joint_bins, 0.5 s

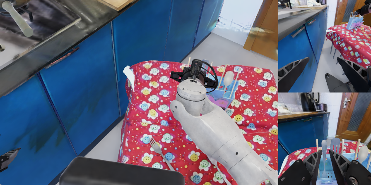R joints -49 -65 37 -87 65 19 -55, 632 -118 162, 91 -9 -40, -10 -99 -2, 23. L joints 130 -74 -151 -121 -9 28 -71, 254 412 153, 76 -31 -58, -38 -93 -1, 82. Camera -15 -31 849, 60 10 -79, 17 -99 0

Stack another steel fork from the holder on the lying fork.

131 124 126 138 124 123 132 69 128 128 128 128 128 128 128 255
